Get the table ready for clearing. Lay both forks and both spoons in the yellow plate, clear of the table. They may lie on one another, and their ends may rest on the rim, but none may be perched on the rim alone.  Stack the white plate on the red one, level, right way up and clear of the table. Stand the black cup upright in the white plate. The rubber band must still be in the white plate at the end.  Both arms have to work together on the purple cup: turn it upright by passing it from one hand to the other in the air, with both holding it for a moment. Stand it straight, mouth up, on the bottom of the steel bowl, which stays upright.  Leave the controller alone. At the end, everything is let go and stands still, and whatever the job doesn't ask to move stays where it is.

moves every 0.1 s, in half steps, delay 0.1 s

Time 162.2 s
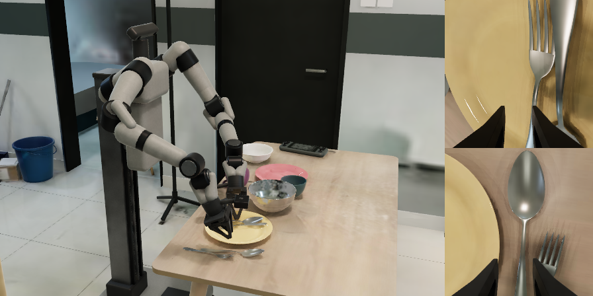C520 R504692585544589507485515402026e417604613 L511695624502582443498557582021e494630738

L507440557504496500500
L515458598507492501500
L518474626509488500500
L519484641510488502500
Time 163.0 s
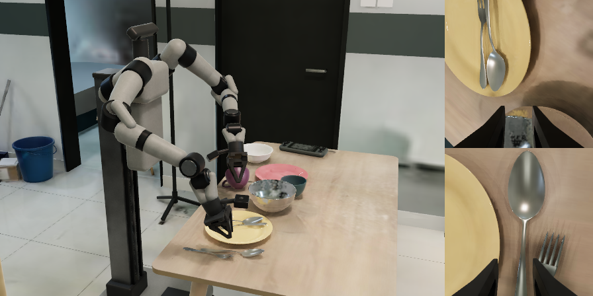C520 R504692585544589507485515402026e417604613 L514678664507585447490553584021e497614777

L516484638507486501505
L515488637505486502505
L514490639505488502500
L512498640508488503500
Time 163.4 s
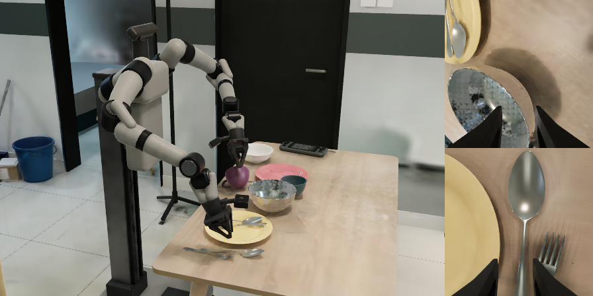C520 R504692585544589507485515402026e417604613 L517675690511586450484551584026e490600795

L508500638506488503500
L508500636506488503500
L508500638506488503500
L509498635505488502500
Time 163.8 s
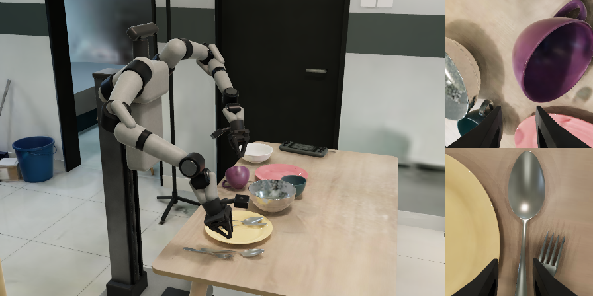C520 R504692585544589507485515402026e417604613 L519675716513588454477548585026e478586806

L509500635505488502500
L508502638505488502505
L512502640505486502505
L511502638505486502500
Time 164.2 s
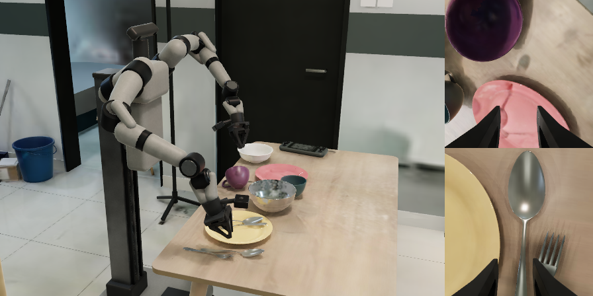C520 R504692585544589507485515402026e417604613 L520675741515589456471546584030e468576811

L509502635507488501500
L506506637505488502500
L505508635505488502500
L506508637506488503500
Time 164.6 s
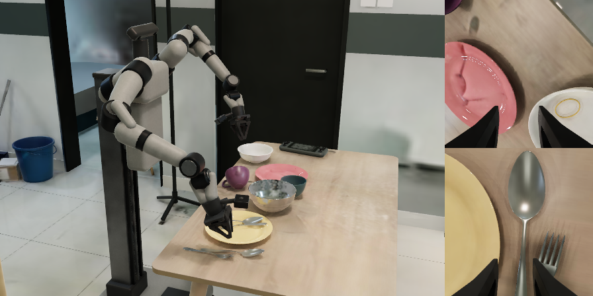C520 R504692585544589507485515402026e417604613 L522676768518590460464543583030e462570812

L506506632505490502500
L508506629505490502505
L504508624504490503505
L504508604504492503500
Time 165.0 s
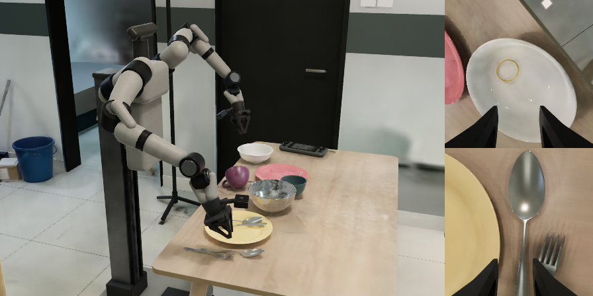C520 R504692585544589507485515402026e417604613 L524677793519591464458541581034e461570812

L504510586504492503500
L508526545
L510546515
L506546490
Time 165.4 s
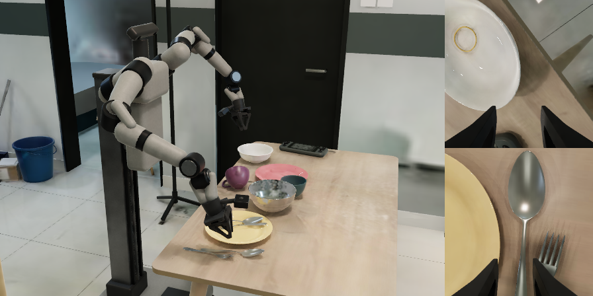C520 R504692585544589507485515402026e417604613 L525682806519592466455539580034e464573812

L506534486
L507514496
L505504502
L505500504
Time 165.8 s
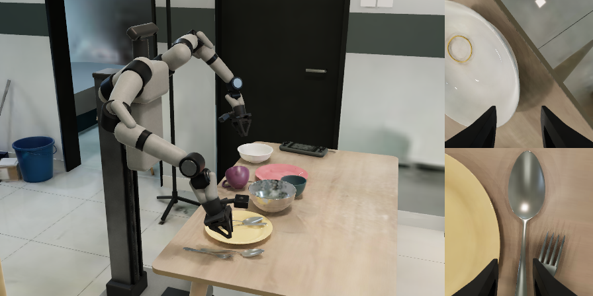C520 R504692585544589507485515402026e417604613 L525686804518592465455539580034e467576812

L504500503
L504500503
L504500503
hold
hold
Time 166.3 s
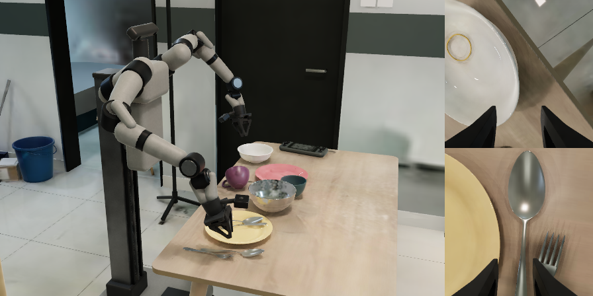C520 R504692585544589507485515402026e417604613 L526686804519592466455539580034e467577812

R489510497 L507512496
R478520493 L511522490
R481536494 L512534485
R486552498 L509540482
R503552505 L509538486
